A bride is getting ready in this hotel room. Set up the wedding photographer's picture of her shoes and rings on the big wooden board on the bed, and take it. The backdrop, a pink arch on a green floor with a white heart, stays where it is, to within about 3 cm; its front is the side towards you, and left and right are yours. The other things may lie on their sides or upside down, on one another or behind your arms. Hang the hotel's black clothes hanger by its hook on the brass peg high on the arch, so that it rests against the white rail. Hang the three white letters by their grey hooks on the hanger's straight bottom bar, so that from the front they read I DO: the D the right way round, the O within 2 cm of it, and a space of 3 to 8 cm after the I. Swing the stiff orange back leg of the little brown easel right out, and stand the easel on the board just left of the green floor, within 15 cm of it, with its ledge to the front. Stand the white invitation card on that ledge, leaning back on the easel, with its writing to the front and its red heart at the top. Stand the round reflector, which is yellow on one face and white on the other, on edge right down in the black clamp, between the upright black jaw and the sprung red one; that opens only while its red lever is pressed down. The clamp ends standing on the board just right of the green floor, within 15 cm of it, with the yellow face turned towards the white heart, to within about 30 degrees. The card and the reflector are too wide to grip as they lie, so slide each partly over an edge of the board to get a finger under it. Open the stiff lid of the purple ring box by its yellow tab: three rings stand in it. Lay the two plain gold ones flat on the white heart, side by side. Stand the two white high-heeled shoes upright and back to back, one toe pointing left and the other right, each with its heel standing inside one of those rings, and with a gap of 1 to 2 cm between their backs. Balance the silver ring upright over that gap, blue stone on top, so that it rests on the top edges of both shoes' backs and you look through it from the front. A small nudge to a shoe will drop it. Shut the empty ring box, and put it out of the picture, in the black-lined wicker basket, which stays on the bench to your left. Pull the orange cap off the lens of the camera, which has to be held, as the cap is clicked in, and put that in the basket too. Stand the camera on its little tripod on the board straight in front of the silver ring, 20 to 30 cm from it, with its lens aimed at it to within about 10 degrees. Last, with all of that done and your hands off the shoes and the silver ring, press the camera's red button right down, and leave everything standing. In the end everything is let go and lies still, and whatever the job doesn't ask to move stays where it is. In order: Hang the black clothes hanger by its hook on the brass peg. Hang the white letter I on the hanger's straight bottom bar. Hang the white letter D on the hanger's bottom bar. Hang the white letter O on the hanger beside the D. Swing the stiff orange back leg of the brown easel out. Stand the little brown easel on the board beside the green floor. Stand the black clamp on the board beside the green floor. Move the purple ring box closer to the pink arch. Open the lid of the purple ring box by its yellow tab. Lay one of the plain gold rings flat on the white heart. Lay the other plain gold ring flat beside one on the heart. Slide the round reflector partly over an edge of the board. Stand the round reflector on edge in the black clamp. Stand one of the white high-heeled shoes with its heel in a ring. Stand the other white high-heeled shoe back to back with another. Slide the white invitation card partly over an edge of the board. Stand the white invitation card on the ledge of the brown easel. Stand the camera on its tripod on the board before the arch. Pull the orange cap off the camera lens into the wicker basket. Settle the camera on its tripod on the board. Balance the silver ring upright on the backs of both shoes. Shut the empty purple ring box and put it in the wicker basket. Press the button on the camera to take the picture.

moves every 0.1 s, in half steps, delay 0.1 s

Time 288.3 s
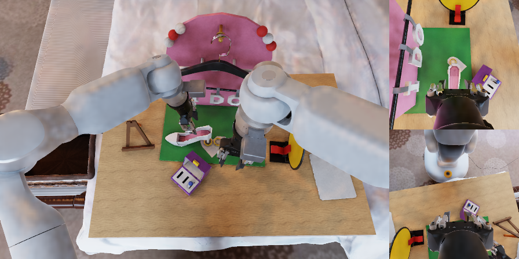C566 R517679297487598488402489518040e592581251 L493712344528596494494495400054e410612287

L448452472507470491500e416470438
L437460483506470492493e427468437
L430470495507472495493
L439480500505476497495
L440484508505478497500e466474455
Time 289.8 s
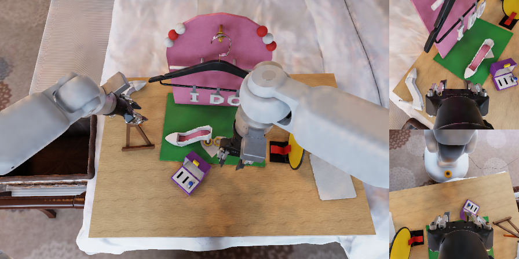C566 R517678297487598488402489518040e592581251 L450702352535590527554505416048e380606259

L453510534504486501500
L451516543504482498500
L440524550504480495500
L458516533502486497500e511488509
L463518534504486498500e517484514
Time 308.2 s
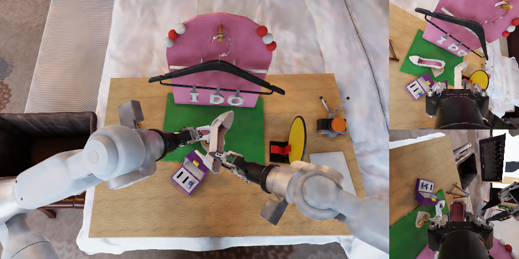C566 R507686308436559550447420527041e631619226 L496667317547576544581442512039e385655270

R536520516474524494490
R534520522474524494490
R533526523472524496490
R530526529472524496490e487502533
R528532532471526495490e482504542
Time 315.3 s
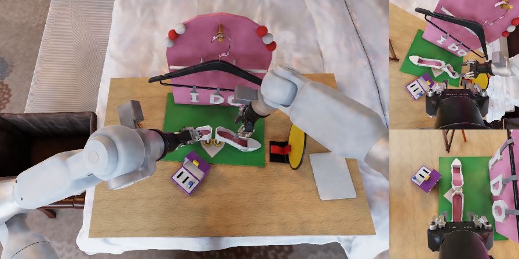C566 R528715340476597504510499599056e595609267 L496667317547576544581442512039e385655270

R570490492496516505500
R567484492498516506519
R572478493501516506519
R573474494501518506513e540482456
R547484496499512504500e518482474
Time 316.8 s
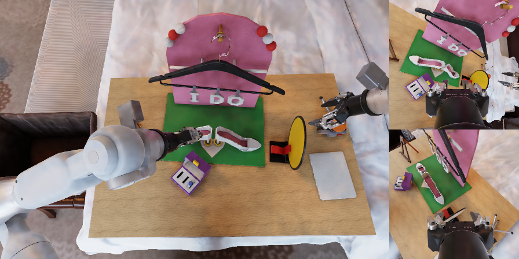C566 R585684341470591529565497576074e623601230 L496667317547576544581442512039e385655270

R564514515498538503500
R560538514495538503500
R539532505494522501500e479468514
R532536502492516497500e481480518
R535548507492524497500
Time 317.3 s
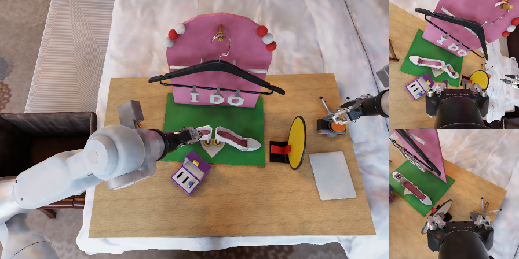C566 R598688345478591534584500554074e622598230 L496667317547576544581442512039e385655270

R534560502491524498500
R529564495490520500500
R529566495490520497500e481498533
R532574492488522496500e479500537
R521546496492512497500
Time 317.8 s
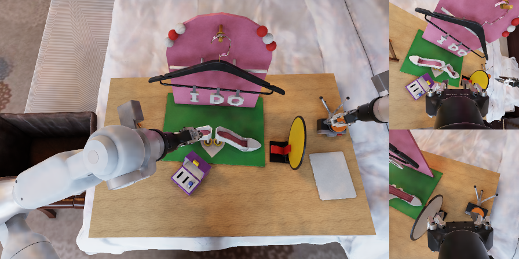C566 R605702345485594531593503536074e619597236 L496667317547576544581442512039e385655270

R519546492494510498500
R523556490492516497500
R524574483490518497500e477504538
R516548487491510498500e470490535
R520544485491508495500
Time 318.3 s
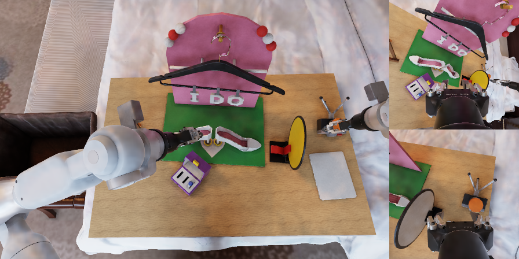C566 R610716343491596526597503523074e615599242 L496667317547576544581442512039e385655270

R519548489494512495500
R519556482491512495500
R512544484492510497500e472498532
R509526492496506499500e465484531
R512518492495502496500
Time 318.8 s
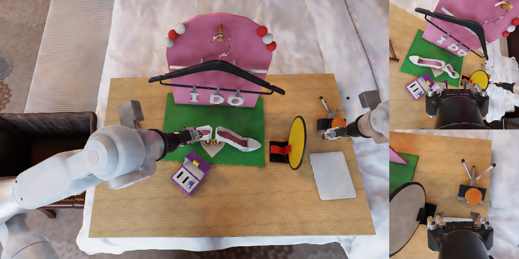C566 R614727340495598521599502514074e611600248 L496667317547576544581442512039e385655270

R512516494497504498500
R508520493498506499500
R508520493e468490528
R505518494498502499500e458486533
R511514493494502495500
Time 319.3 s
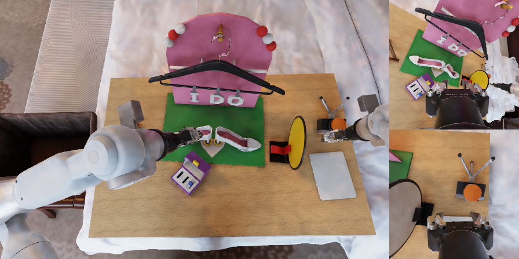C566 R615731339497598520599501510074e606599253 L496667317547576544581442512039e385655270

R505512497
R505512497498502499500
R504508495e482496513
R501504498e482494513
hold
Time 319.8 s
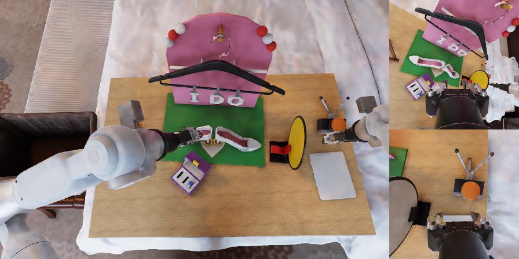C566 R617734338499598518600500509074e602598257 L496667317547576544581442512039e385655270

hold
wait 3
R501516498
R501534498
R498548496
R498546496
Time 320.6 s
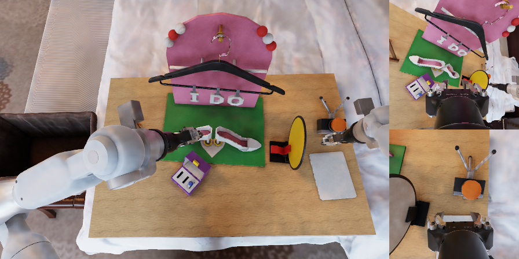C566 R617738338499598518600500509074e601600259 L496667317547576544581442512039e385655270

R500540497e489522520
R500524500e486510517
R501520498
R500518500
R498520499
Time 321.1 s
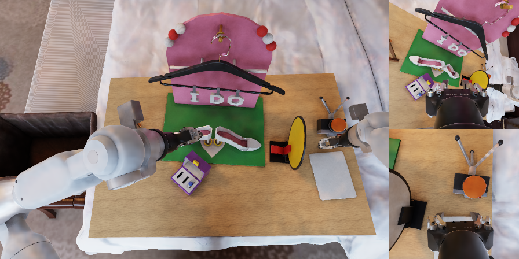C566 R617745338499598518600500509074e600605262 L496667317547576544581442512039e385655270

R499518502
R498516503
R497516500
R497516500
R499512502
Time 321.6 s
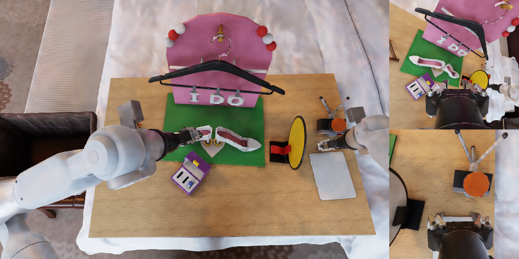C566 R617749337499598518600500509074e600607263 L496667317547576544581442512039e385655270

R498506503
R498502503
R496502502
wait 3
R499504502
R500504500
R500504500
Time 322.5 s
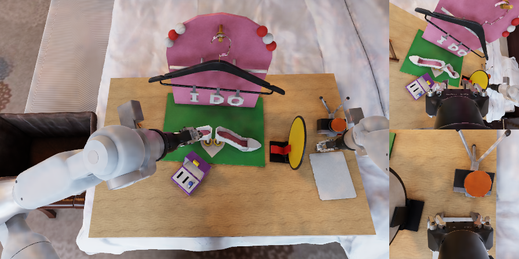C566 R617750338499598518600500509074e600609263 L496667317547576544581442512039e385655270

hold
R500504500
hold
R502502501
R500502503
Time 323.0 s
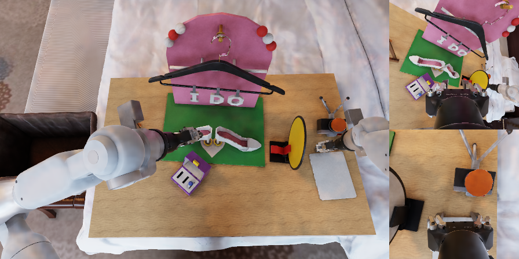C566 R617751337499598518600500509074e600609264 L496667317547576544581442512039e385655270

R500504503
R500504500
R500500500
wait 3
R500500497
R501502496
R500502487
R501502480
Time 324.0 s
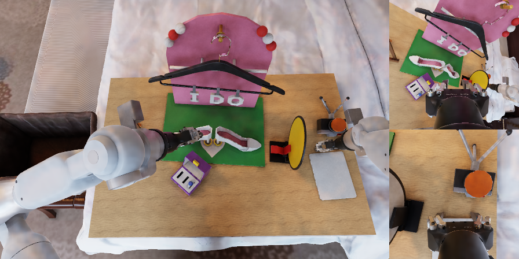C566 R617751338499598518600500509075e600609264 L496667317547576544581442512039e385655270

R503502467
R507502459
R509502453
R507502452
R507502452
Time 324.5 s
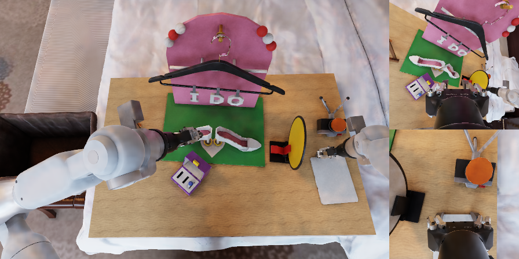C566 R617751331499598519600500509075e602606260 L496667317547576544581442512039e385655270

R506502451e532486466
R506502451e535488462
R502500453
R500500454
R505502453
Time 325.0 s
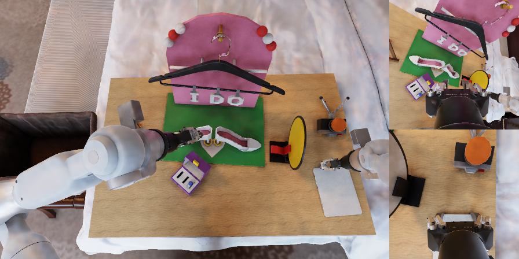C566 R618751320499598518600500509075e608602253 L496667317547576544581442512039e385655270

R506502454e534494458
R505502453e540498453
R500500454
R499500453
R503500454
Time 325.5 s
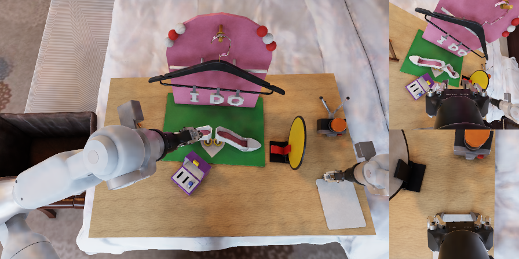C566 R618751310499598518600499509075e615601244 L496667317547576544581442512039e385655270

R505500455e535502449
R505500455e540508443
R500500459
R498500473
R502500478
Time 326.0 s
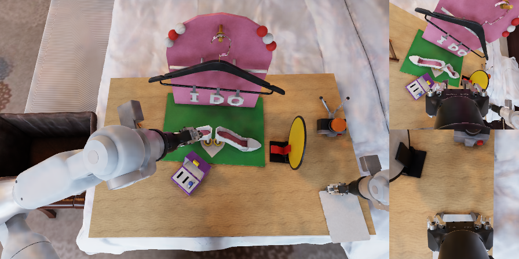C566 R619751300499598518600500509075e621600235 L496667317547576544581442512039e385655270

R503502477e523510462
R503502474e526514457
R498500480
R498500486
R503500487
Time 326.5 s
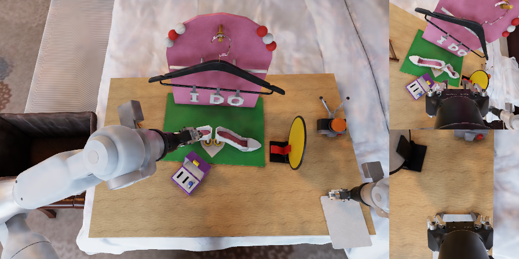C566 R619751295499598518600500509075e625602228 L496667317547576544581442512039e385655270

R502500484
R502502481e516510470
R501502486e518514468
R499500494
R498500496
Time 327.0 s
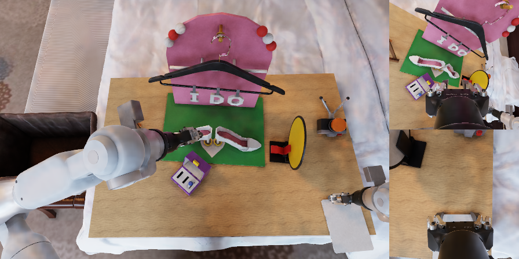C566 R620751292499598518600499509075e627603224 L496667317547576544581442512039e385655270

hold
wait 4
R500490500
R500478503
R502458501
R500446497503502500500
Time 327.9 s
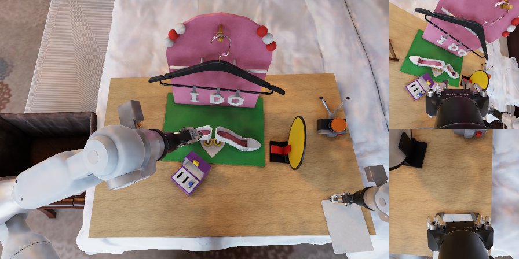C566 R620748291499598517600499509075e627601221 L496667317547576544581442512039e385655270

R499440482e504472437
R501442463
R501452457
R500460459
R499478476
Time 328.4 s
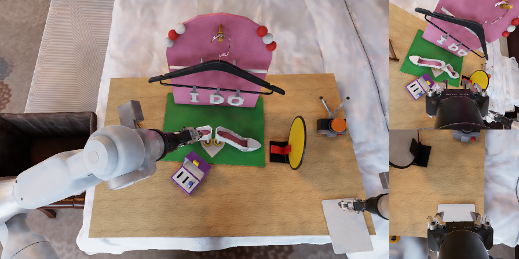C566 R621736283499598518600499508075e627594208 L496667317547576544581442512039e385655270

R501490496e493486499
R500496503e494490508
hold
hold
hold
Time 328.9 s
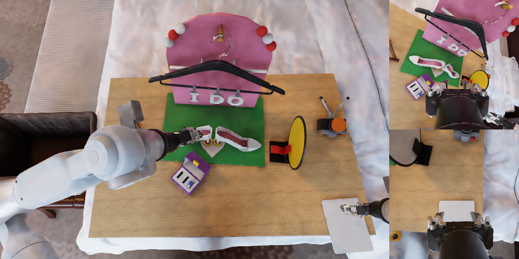C566 R620734282499598519600499508075e625591206 L496667317547576544581442512039e385655270

R512502514505496494500
R523502529510492487500
R532502540513490480500
R535504549517488475500
R531506548520486475500
R526506544520486475500e521538493
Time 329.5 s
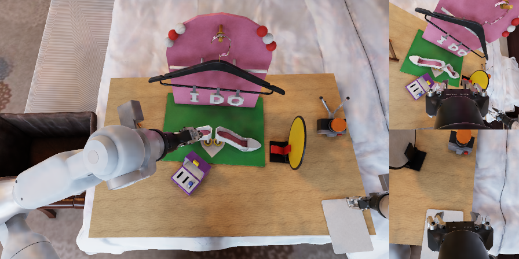C566 R628734291514594531597481516075e626593208 L496667317547576544581442512039e385655270

R519506538521488473460e526546487
R510504536523490475460
R497504523521490476466
R493504515523490475485e520550491
R482504496523492475495e524558483
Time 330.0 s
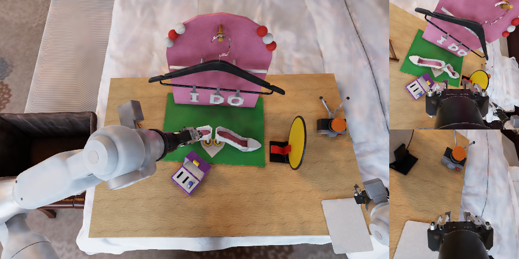C566 R634733301533579552586452519033e631602208 L496667317547576544581442512039e385655270

R475502483523494477500
R470496464523496477500
R473490450523500477500
R475488434520502478500
R482480429517504478500e513558467
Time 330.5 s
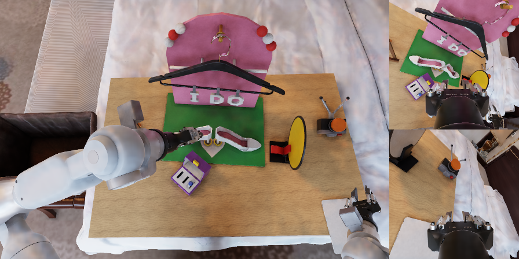C566 R630729295548554569570429507031e635615204 L496667317547576544581442512039e385655270

R488490447510504487500e510546465
R497488446510506487500
R508470442515506478500
R503482441511506483500
R508482442509506482500e500550426
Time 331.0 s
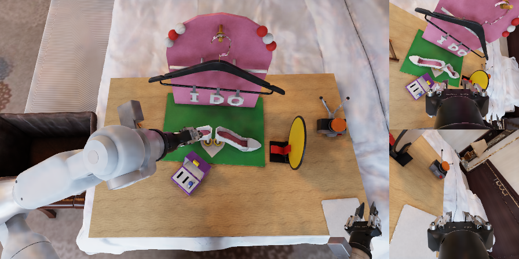C566 R629722282558535573556418495031e637627195 L496667317547576544581442512039e385655270

R514474437511506476500e494556395
R519484438508508481500
R517480447509506479500
R516472441511500470500e464552375
R519498441505504481500e463540392
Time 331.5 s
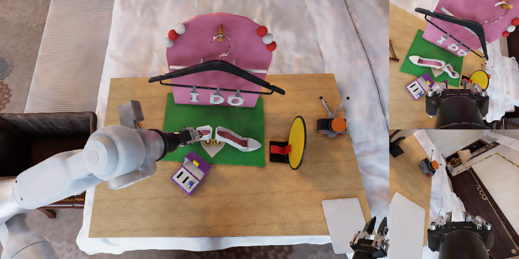C566 R631714269564514575538409485031e634639175 L496667317547576544581442512039e385655270

R514512440501504480500
R504500444504496470500
R495526435501490467500e455540421
R488542434498488468500e453542427
R498534458495494481500
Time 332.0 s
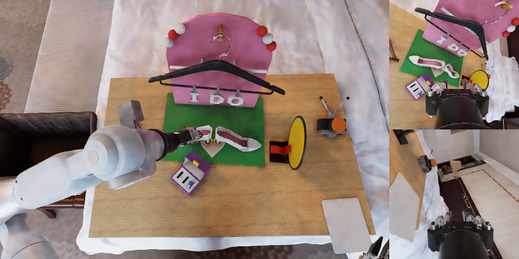C566 R630715255561496579515403483031e625648154 L496667317547576544581442512039e385655270

R494536469494494488500
R477542471496486486500e464528456
R477554464493486487500e454532446
R484556462492490488500
R478558467492488491500
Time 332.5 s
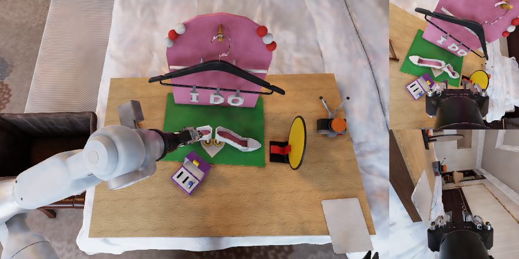C566 R625726247551492586504401489031e617655144 L496667317547576544581442512039e385655270

R474562469492488494500e450532457
R487540477495494496500e454522461
R491536480495496496500
R484540482492492497500
R479546481493490499500e463520476
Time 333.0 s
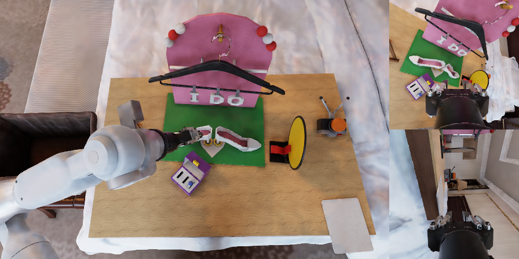C566 R619738241542495591500400495031e608660136 L496667317547576544581442512039e385655270

R483536486496492499500e454522468
R498522486
R497518490497498498500
R492518494e466512478
R491518493498496499500e454514471
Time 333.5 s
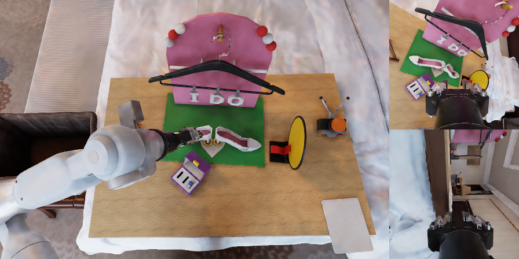C566 R614745238536498593499400498031e602664132 L496667317547576544581442512039e385655270

R500514490
R502514491496500499500
R497512495e465508480
R492512494498496499500e453512475
R502510488
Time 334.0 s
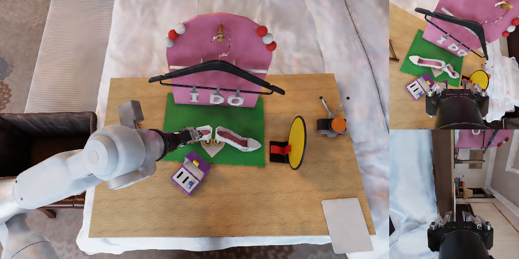C566 R612749237533500594499400500031e594666128 L496667317547576544581442512039e385655270

R505508494
Re488504496
Re489502494
hold
hold
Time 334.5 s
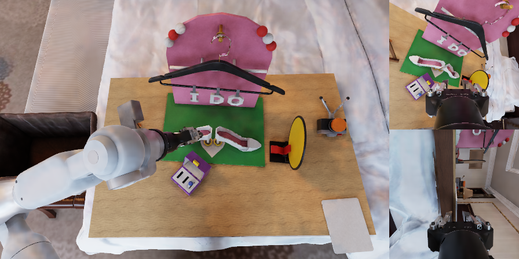C566 R612750236533500594499400500031e590668126 L496667317547576544581442512039e385655270

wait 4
R508498522
R516498544
R514492537e480516497
R512492533e471518492
R515498530
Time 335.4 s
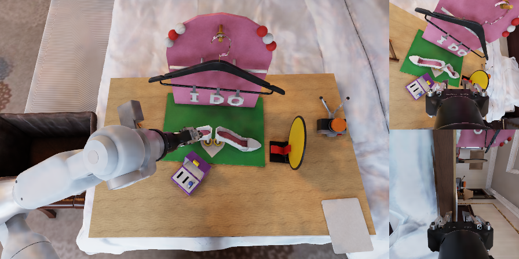C566 R614750242533501594499400501031e589670127 L496667317547576544581442512039e385655270

R513494536501500498500
R509494530
R508494522e480514497
R506496518e474516494
R507498513
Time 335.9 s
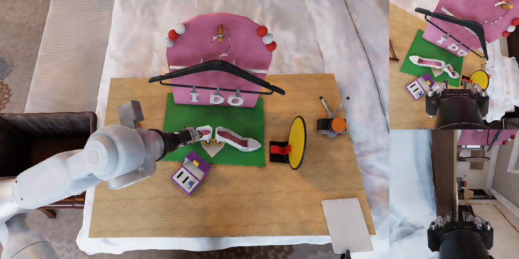C566 R617750249533501594498400501031e586674127 L496667317547576544581442512039e385655270

R505496517
R505496517
R505496517
R506496512e486510499
R503496505500500500469e484508498
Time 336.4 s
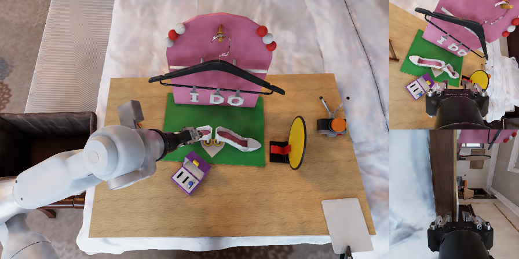C566 R618750252533500594498400501031e585676127 L496667317547576544581442512039e385655270

R502498501500502500469
R499498502500500500481
hold
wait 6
R498484499 L478514511500496500500
R497470500 L457528519502494501500
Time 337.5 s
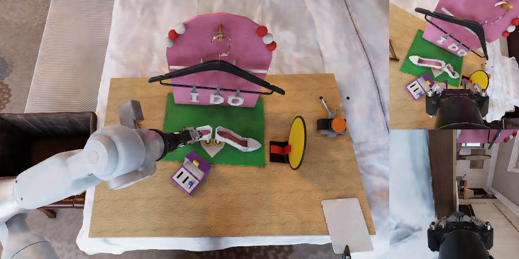C566 R618749253533501594498400501004e583676127 L495667318547576545581442513039e384655269

R493462505498496506496 L441538522500492503500
R488464508495494509496 L438538520500492503500e449482439
R485464506497492508496 L441536520502492501500e452478439
R478468508496490512496 L438540514501492506500
R474472513492490517496 L437542509501494508500
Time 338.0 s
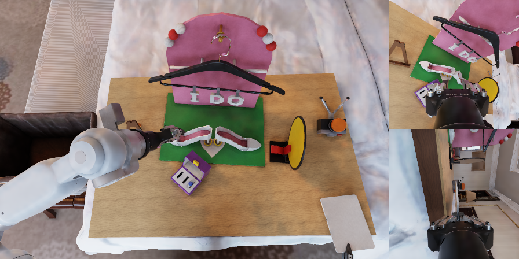C566 R615742254529506596505400504004e586667124 L481676323544576549580443517039e374652256

R470470515492488517496 L437542509501494508500
R480478509495492509496 L459530503501496506500
R478480511494490511496 L457528499499498507500
R470478515491488518496 L444534499501498508500
R465472518491486518496 L436538500501496511500
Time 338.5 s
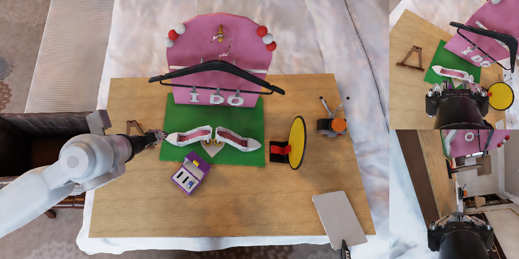C566 R609736257519516597518402512004e592657123 L469684325537577551583448519039e367649245

R454468522490482523496 L440540496500498513500
R446464526486480527496 L441536494500500513500
R441460530486478527496 L464524494499500507500
R438460530488478528496 L488510496
R464474517492486517496
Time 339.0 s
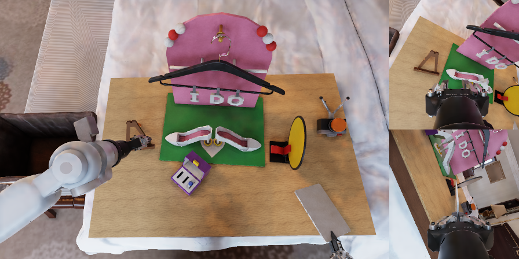C566 R596729263497529596537411528004e602643126 L457691324530580552587455519039e363644235

R464476517492486517496e534464525
R450474521486482524496
R458476520493486515496
R459476519493486515496
R450476524487484526496
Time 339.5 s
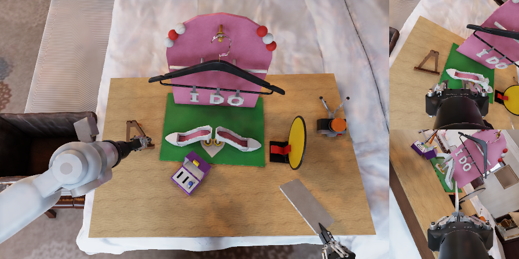C566 R585723268480535591547422541004e610635132 L457691324530580552587455519039e363644235

R463476521493486515496
R459478519493486515496
R449476523487484526496
R460478522493486515496e535486540
R461480520493486515496e535486546
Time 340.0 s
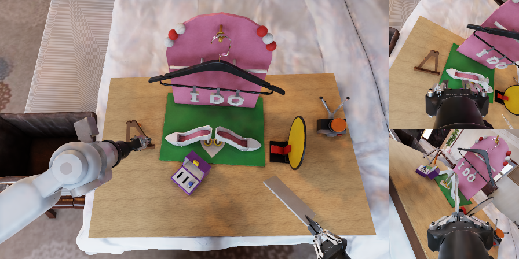C566 R574717273461538584555436554004e617632140 L456691324530580552587455519039e363644235

R447478525487482526496
R461482520493486515496
R465484521493486515496
R450480524486484524496
R465484521493488515496
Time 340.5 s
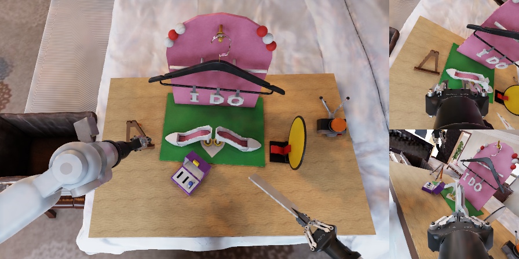C566 R562711277444536574558453567004e625631151 L456691324530580552587455519039e363644235

R464484523493486515496
R450482527487482526496
R466484524495488516496
R468490521493488515496
R453482527487482526496
